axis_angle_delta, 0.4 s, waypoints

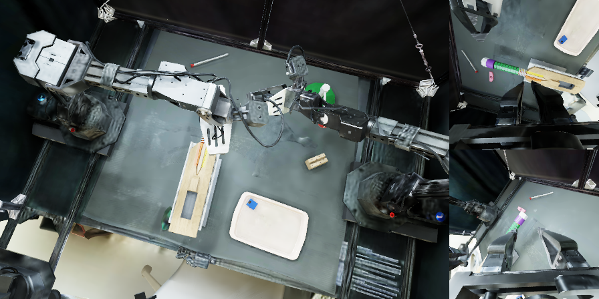R 161 -31 197, 31 80 -51, 63 -58 -52, 44. L 8 42 252, 7 -4 -100, -94 -34 -6, 15. Camera -204 -40 936, 24 7 -97, 26 -97 0

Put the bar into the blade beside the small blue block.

right position: -6.4 -0.2 -1.7; rotation: 0.10 -0.81 0.57 19.0; gripper: 4.4
left position: 3.9 0.5 -0.1; rotation: -0.03 0.04 1.00 19.7; gripper: 1.5
